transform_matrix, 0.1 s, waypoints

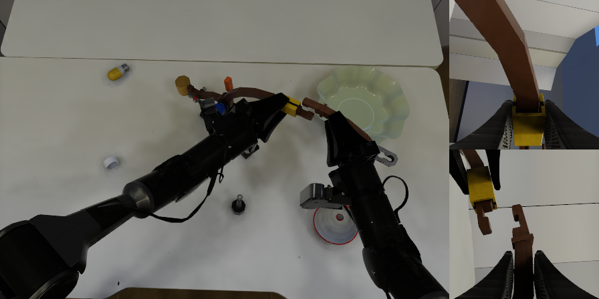R 389 -167 312, 93 37 6, -4 -5 100, 13. L 437 -84 274, 66 -75 8, 7 17 98, 22. Camera 106 -16 863, 38 3 -93, 9 -100 0
right matrix: -0.368 -0.040 0.929 0.389 0.929 -0.054 0.366 -0.167 0.035 0.998 0.057 0.312; gripper: 0.013
left matrix: 0.752 0.072 0.655 0.437 0.638 0.168 -0.751 -0.084 -0.164 0.983 0.081 0.274; gripper: 0.022

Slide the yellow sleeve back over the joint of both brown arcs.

right matrix: -0.365 -0.042 0.930 0.387 0.931 -0.043 0.364 -0.166 0.025 0.998 0.055 0.308; gripper: 0.000
left matrix: 0.759 0.071 0.647 0.438 0.631 0.166 -0.758 -0.084 -0.161 0.984 0.081 0.273; gripper: 0.000
